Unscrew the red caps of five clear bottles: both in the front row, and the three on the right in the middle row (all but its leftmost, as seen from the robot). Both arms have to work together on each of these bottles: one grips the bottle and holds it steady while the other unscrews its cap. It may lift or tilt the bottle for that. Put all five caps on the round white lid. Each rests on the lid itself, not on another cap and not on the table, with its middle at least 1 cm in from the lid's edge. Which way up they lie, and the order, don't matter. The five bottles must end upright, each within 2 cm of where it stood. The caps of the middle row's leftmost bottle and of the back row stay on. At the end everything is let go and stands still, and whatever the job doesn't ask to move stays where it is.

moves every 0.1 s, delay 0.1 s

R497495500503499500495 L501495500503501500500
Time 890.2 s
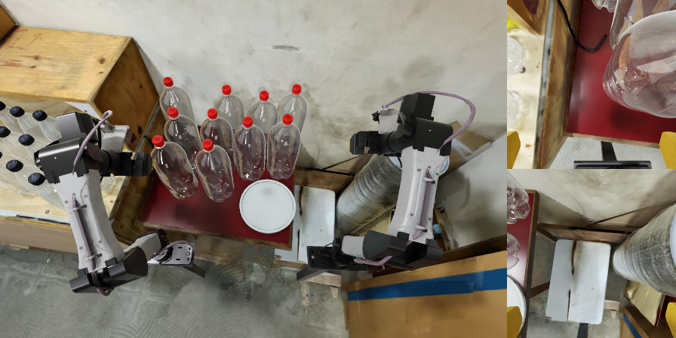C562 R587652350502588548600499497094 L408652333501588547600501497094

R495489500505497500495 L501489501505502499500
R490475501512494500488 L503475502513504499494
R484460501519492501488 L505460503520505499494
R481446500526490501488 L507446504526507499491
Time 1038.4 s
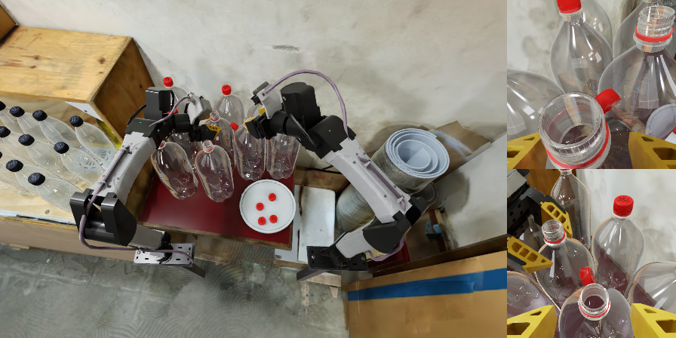C562 R497634363435549559567500574047 L469652374585539536535510407052

L498505503
L496505503
L495505504498498501500
L493505505498497501500
L492505506498497500500
L491505506498496501500
L492505506498497501500
L493504505499497501500
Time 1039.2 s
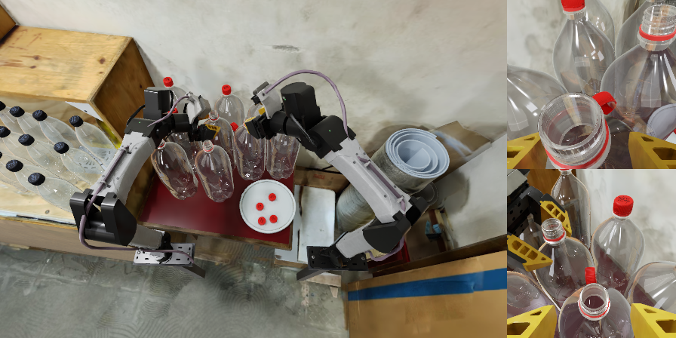C562 R497634363435549559567500574047 L469652374585539537536510407052

L493504505499497501500
L493504505499497501500
L493504505499497501500
L494504505499497501500
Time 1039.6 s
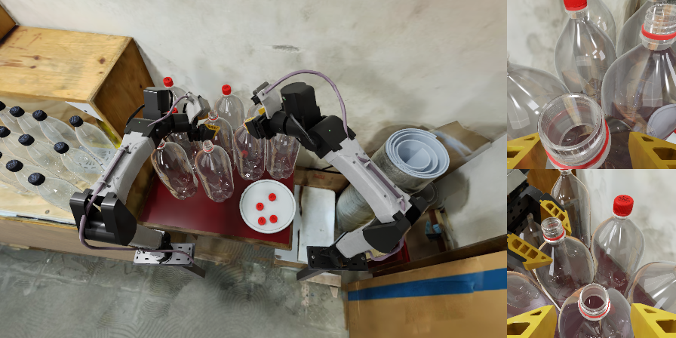C562 R497634363435549559567500574047 L468652374584539537537509407052

L494504505
L494504504
L494504504
L495504504
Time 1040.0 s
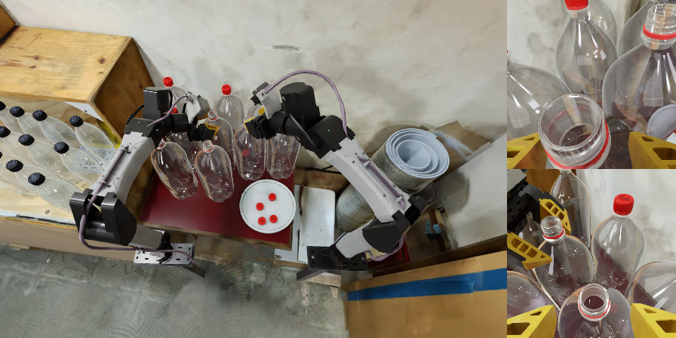C562 R496635363435549559567500574047 L468652375584539538537509408052

L495504504
L495504504
L495504504
L495504504
L495504504
L495504504
L495504504
L495504504
R505505497500502499494 L499501501500499501507
R509510494499503499494 L503499498500501500500
R520526485497506497488 L503498499501501500514
R531538476496509496488 L501497501502500500507
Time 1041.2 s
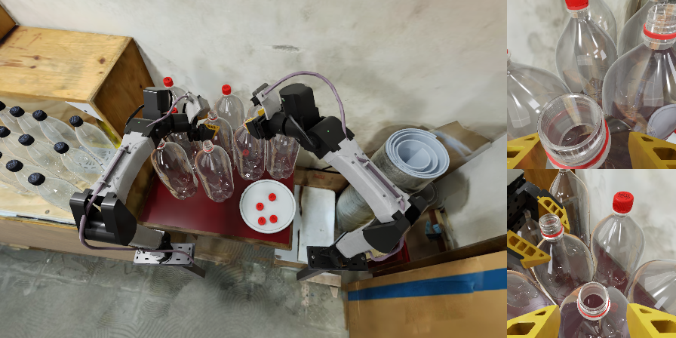C562 R497637363437550559568501573040 L468652375584539538537509408055

R539542469496511496491 L499494503503500500514
R542543468496513496500 L497487505505500499510
R542547471496513496500 L497483505506500499508
R540551474496513496500 L499476502508501498500
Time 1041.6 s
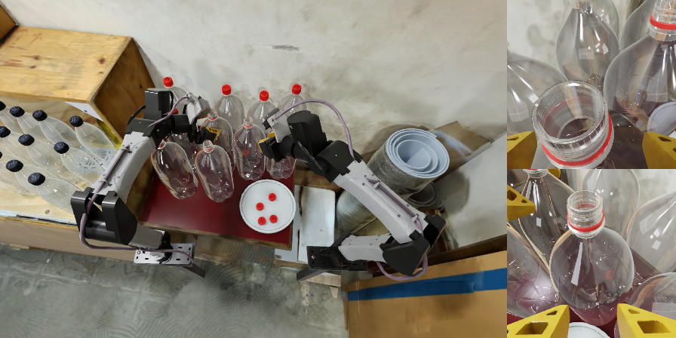C562 R508651353444556561574501567030 L468654375583540538538507408072

R540556479496512496500 L500472501508501498500
R541559482497512497500 L500469501507501498500
R540560483498511498500 L500463501508501498500
R540561483497510498500 L500456503509501498500
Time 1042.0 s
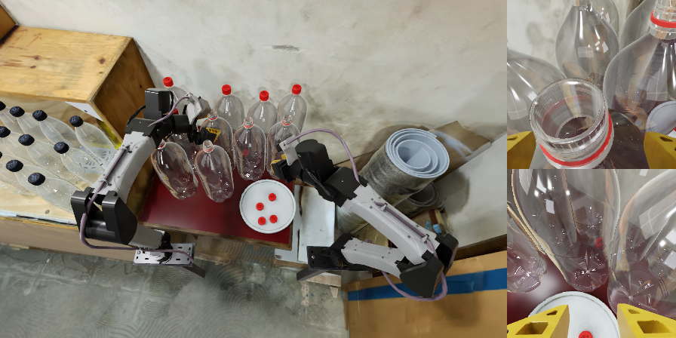C562 R518668345452560564580501560030 L467655375583542538539506408073

R539560484497510497500 L501449503511502497500
R538558485498510497500 L502442502513503496500
R530546489498508498500 L502436500514503496500
R524535492499507498500 L502434499515503496500
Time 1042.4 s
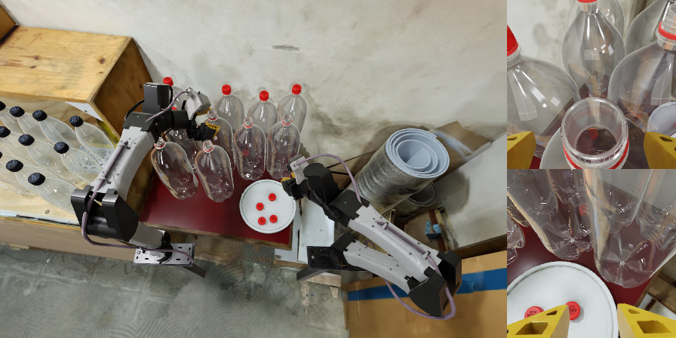C562 R529686339458562566584501553030 L467651377581544539540505409073

R515520497499505499500 L502432499515504496500
R511513498499504499500 L502432498515504496500
R509509500500503499500 L502438495511504496500
R508509499500503499500 L502444492507504496500
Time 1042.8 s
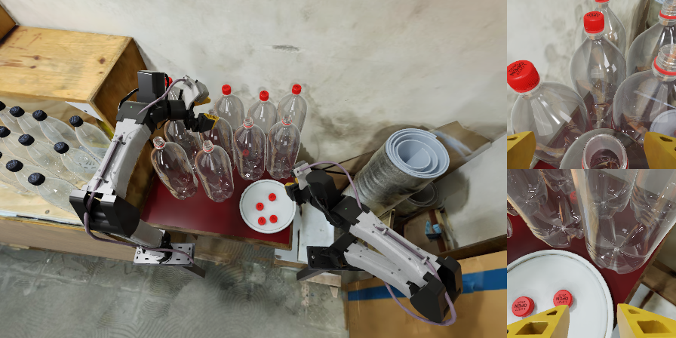C562 R531691338460563567586501551030 L467641378581543540541507409073

R508509499500503499500 L502452491506504496500
R508509499500503499500 L502457492507504496500
R507507500 L502460492508504496500
R504504500 L501461492509504496500
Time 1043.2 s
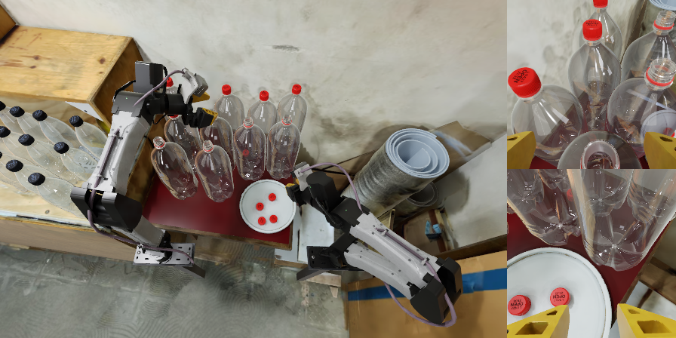C562 R533692338461563567587500550030 L467637377581546537541502409073

R502501500 L502461493510504496500
L502462493511504496500
L502462493512504496500
L502464493511504496500
